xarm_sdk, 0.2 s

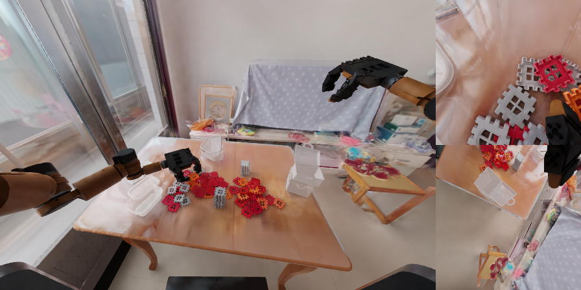R 743 -516 498, 34 12 -93, -88 38 -27, 68, tips -95 -70 153, -115 -140 155, -92 -159 153, -37 -91 42, -19 -109 35. L 696 161 22, 0 -13 -99, 89 -44 6, 52, tips -92 73 150, -110 133 151, -81 145 148, -37 91 42, -18 109 35. Base. Head 0 36. Camera 91 -3 685, 81 0 -58, 0 -100 0
right.set_servo_cartesian([743.4, -515.9, 497.6, -163.9, 13.7, -109.6])
right.set_gripper_position(388)
right.move_thumb(-94.7, -69.8, 152.6)
right.move_index(-115.3, -139.7, 155.0)
right.move_middle(-91.6, -159.4, 153.1)
right.move_ring(-37.4, -90.5, 42.4)
right.move_little(-18.9, -109.1, 35.1)
left.set_servo_cartesian([695.8, 160.7, 22.3, 176.4, 6.8, 63.2])
left.set_gripper_position(293)
left.move_thumb(-92.2, 73.0, 149.6)
left.move_index(-109.7, 132.7, 151.3)
left.move_middle(-81.3, 144.9, 147.6)
left.move_ring(-37.3, 90.8, 41.7)
left.move_little(-18.3, 109.1, 35.2)
base.move(0.0, 0.0, 0.0)
head.move(0.0, 36.1)

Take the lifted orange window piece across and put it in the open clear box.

right.set_servo_cartesian([743.4, -515.8, 497.3, -164.0, 13.7, -109.6])
right.set_gripper_position(383)
right.move_thumb(-94.4, -69.6, 152.7)
right.move_index(-114.7, -139.1, 155.0)
right.move_middle(-91.7, -159.6, 153.0)
right.move_ring(-37.7, -90.7, 42.1)
right.move_little(-19.3, -109.3, 34.4)
left.set_servo_cartesian([693.1, 153.5, 31.7, 176.5, 6.8, 63.2])
left.set_gripper_position(286)
left.move_thumb(-91.9, 72.9, 149.7)
left.move_index(-109.6, 132.5, 150.8)
left.move_ring(-37.3, 90.9, 41.8)
left.move_little(-18.4, 109.2, 35.2)
base.move(-0.3, -0.2, 0.0)
head.move(0.0, 36.0)
